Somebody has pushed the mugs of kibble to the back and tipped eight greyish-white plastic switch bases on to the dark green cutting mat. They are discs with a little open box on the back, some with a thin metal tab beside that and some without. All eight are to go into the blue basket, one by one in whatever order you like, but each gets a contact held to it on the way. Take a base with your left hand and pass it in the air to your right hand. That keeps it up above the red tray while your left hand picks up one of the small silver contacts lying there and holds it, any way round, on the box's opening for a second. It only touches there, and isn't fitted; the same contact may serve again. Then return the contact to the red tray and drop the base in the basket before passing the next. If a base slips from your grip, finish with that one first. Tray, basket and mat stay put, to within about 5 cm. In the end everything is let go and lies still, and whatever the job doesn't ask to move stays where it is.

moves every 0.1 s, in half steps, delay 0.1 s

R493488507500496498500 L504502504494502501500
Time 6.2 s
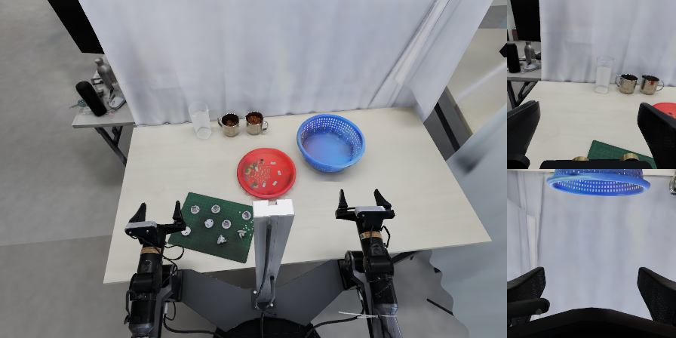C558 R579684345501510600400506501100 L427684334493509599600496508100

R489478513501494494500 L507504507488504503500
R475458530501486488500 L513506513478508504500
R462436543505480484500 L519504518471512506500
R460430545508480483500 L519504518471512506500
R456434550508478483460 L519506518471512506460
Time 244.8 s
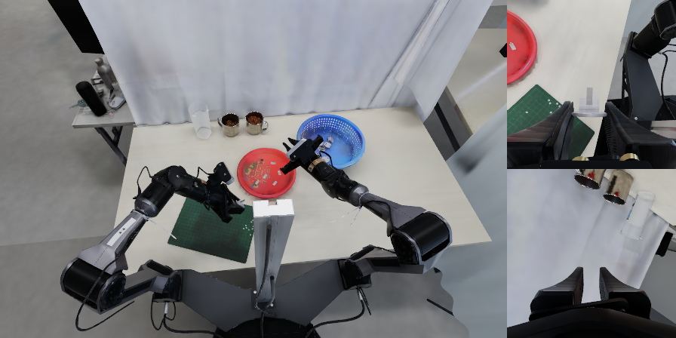C558 R524675385447525581426534442018 L490678330571570504539465415032

R487478423510478521500 L531428509481480466490
R486478427510478521500 L525438508484484471490
R484478424510478523500 L525442508484486473490
R485476418510476523500 L525444508480486470490
R486478425508478523500 L523448508482488472490
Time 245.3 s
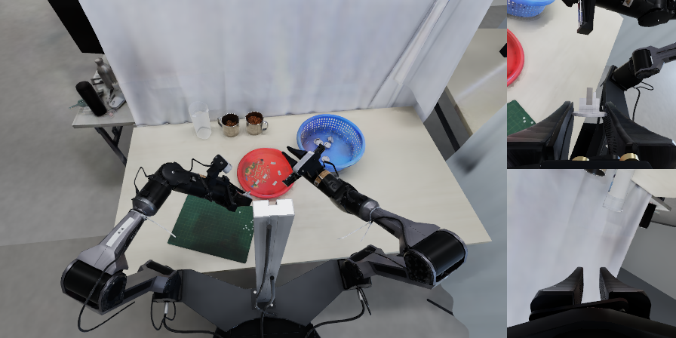C558 R523669371434511575430529434018 L495669331582557505541447426032

R483476420508476523500 L523450510480488472490
R481474416510474523500 L525450510478488472490
R485478420508476523500 L523454512480490474490
R485476418510476523500 L523454512478492474490
R485476416510474523500 L525454512478492474490
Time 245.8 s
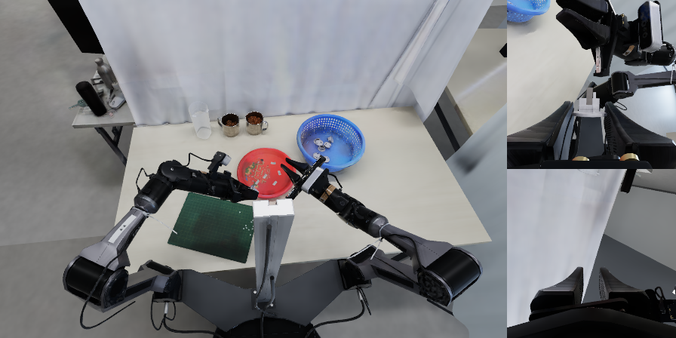C558 R519664356423495564437525426018 L500663332589545503537430439032

R487478423508476521500 L523456512480492474490
R488478427508478523500 L523458510480494474490
R490480431506480521500 L519462512482494476490
R493482439506482519500 L517468509484496479490
R496484451505486514500 L515472507485496483490
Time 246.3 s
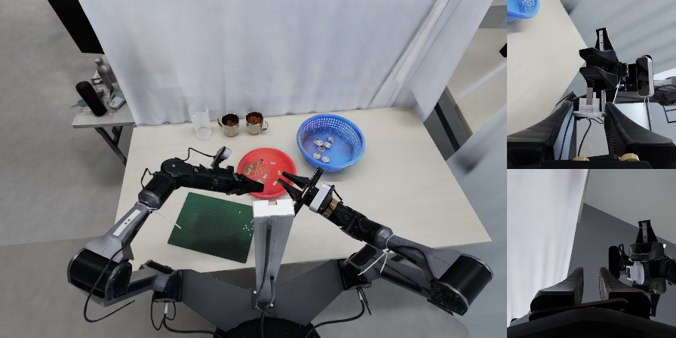C558 R516658341416480550446522419018 L504658335594533502530417452032

R497490466503490510500 L512476503489498485490
R498494472503494508500 L514478503489498485490
R500498476501494508500 L516480503487496483490
R500498478501496506500 L516480503487496483490
R500498480501496506500 L514480505487496483490
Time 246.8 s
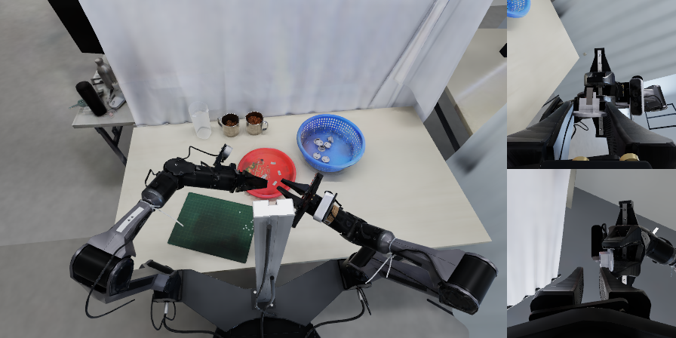C558 R515656335414474544450521416018 L506656335597525502524411460032

R502498482501496506500 L512480505489496485490
R503502488 L510484503493498487490
R503504492 L510484505493494487490
R502504496 L512484505491492485490
R502506498 L510484505495492490490
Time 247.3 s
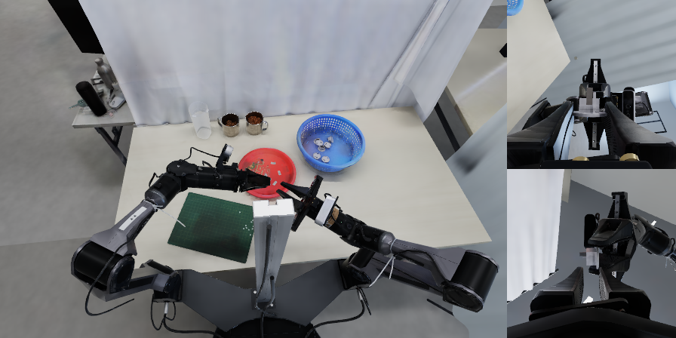C558 R515655333414471542451521415018 L508655336598519504519407468032

R502506498 L506484503499496492490
R502506498 L502484502503498494490
R502506500 L500486500
L500486500
L500486498
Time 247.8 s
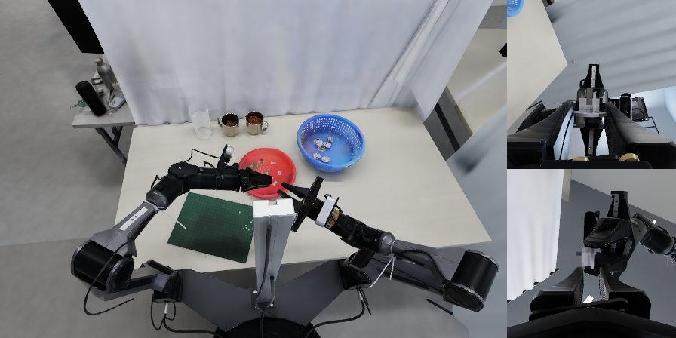C558 R515655332414470542451521415018 L509654337598517505518406470032

L500488498
L500490498
L500492498
L500496498
L500496498
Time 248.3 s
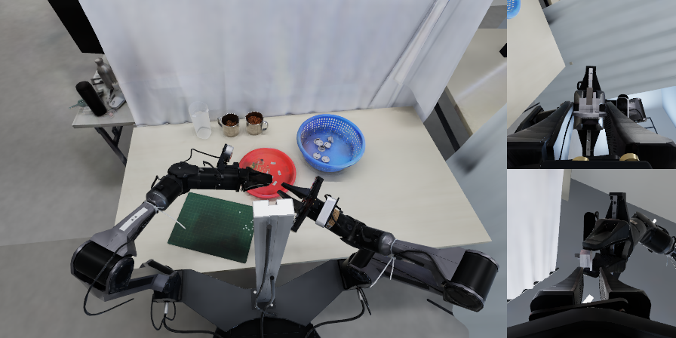C558 R515655332414470542451521415018 L509653337599516506517406469032

hold
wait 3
R488496505502496498500
R479492508504494498500
R475486510504494500500
R479486508504494500500
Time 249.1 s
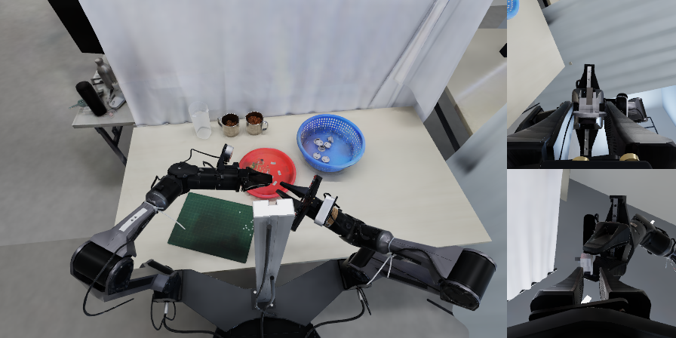C558 R513655333413471540453523415018 L509653337599515506516407468032

R483486509
R483486509
R481486508
R483486509502498502500
R485490507
